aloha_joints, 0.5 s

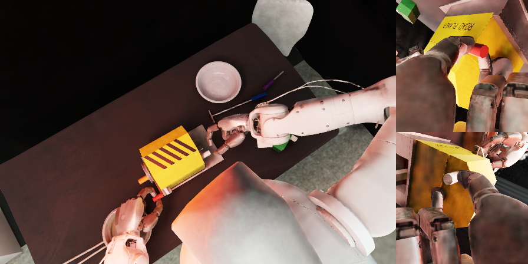R joints 89 -75 -25 127 -53 -10 -18, 311 -119 152, -20 74 -64, -84 21 50, 32, tips -54 -72 197, -50 -113 198, -28 -77 96, -8 -81 89, 10 -88 81. L joints 38 -83 14 127 -95 -21 -11, 302 124 107, 4 -64 -77, 100 6 0, 12, tips -48 83 191, -48 103 192, -29 79 95, -10 81 92, 9 87 81. Camera 188 45 1038, 22 -17 -96, -61 -79 0
[0.671, -1.440, 0.239, 2.214, -1.654, -0.358, -0.183, 0.12, -0.048, 0.083, 0.191, -0.048, 0.103, 0.192, -0.029, 0.079, 0.095, -0.010, 0.081, 0.092, 0.009, 0.087, 0.081, 1.548, -1.302, -0.435, 2.210, -0.925, -0.172, -0.321, 0.34, -0.054, -0.072, 0.197, -0.050, -0.113, 0.198, -0.028, -0.077, 0.096, -0.008, -0.081, 0.089, 0.010, -0.088, 0.081]

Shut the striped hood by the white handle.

[0.671, -1.428, 0.239, 2.220, -1.662, -0.354, -0.204, 0.00, -0.048, 0.083, 0.191, -0.048, 0.103, 0.192, -0.029, 0.079, 0.095, -0.010, 0.081, 0.092, 0.009, 0.087, 0.081, 1.548, -1.302, -0.435, 2.210, -0.925, -0.172, -0.321, 0.36, -0.054, -0.072, 0.197, -0.050, -0.112, 0.198, -0.028, -0.077, 0.096, -0.008, -0.081, 0.089, 0.010, -0.088, 0.081]
